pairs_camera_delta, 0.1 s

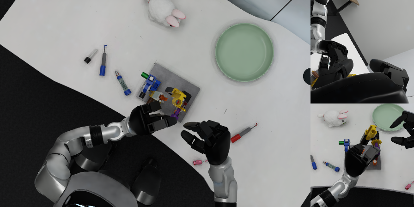R 82 65 1069, -83 -50 26, 9 -58 -81, 29, tips -10 55 135, -11 93 132, -47 33 64. L 52 47 1200, 97 -17 15, 16 5 -99, 23, tips 5 66 124, 7 97 131, 44 39 55. Camera 1392, 0 -7 -100

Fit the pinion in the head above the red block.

R: position x=+0 y=+0 z=+0 grip=+6 thumb thumb_x=+0 thumb_y=+1 thumb_z=+0 index index_x=+0 index_y=+0 index_z=+0 middle middle_x=+0 middle_y=+0 middle_z=+0 | L: position x=+1 y=-5 z=-2 rotation rx=+0.1 ry=+0.5 rz=-0.4 grip=-23 thumb thumb_x=+0 thumb_y=+0 thumb_z=+0 index index_x=+0 index_y=+1 index_z=+0
